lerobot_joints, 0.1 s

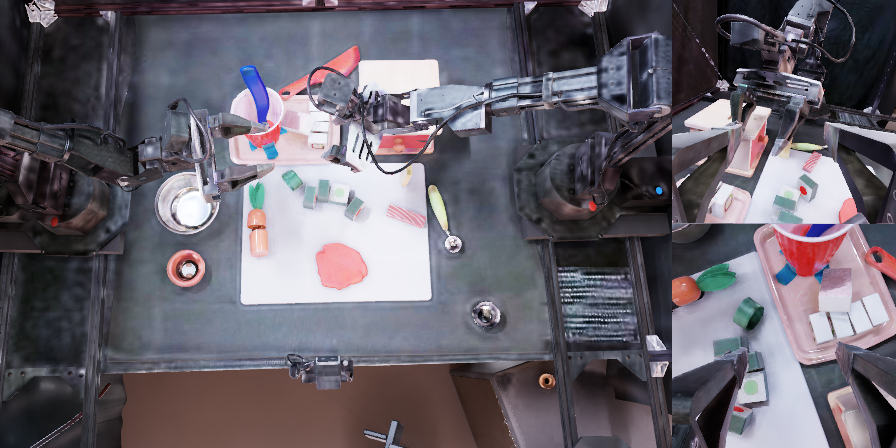R joints -8 0 30 -9 20 20, 74 -18 138, 14 62 -78, 94 -32 -9, 64. L joints -2 -15 68 -15 -54 2, 26 90 227, 16 -99 0, -98 -15 14, 64. Camera -307 -7 1070, 24 -1 -97, -3 -100 1
{"right_j1.pos": -8.1, "right_j2.pos": -0.4, "right_j3.pos": 30.1, "right_j4.pos": -9.3, "right_j5.pos": 20.1, "right_j6.pos": 19.8, "right_grip.pos": 100, "left_j1.pos": -1.6, "left_j2.pos": -14.9, "left_j3.pos": 67.9, "left_j4.pos": -15.1, "left_j5.pos": -53.8, "left_j6.pos": 2.2, "left_grip.pos": 100}

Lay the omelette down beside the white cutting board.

{"right_j1.pos": -7.7, "right_j2.pos": -0.8, "right_j3.pos": 25.9, "right_j4.pos": -4.9, "right_j5.pos": 30.1, "right_j6.pos": 14.6, "right_grip.pos": 100, "left_j1.pos": -1.6, "left_j2.pos": -14.9, "left_j3.pos": 67.9, "left_j4.pos": -15.1, "left_j5.pos": -53.8, "left_j6.pos": 2.2, "left_grip.pos": 100}
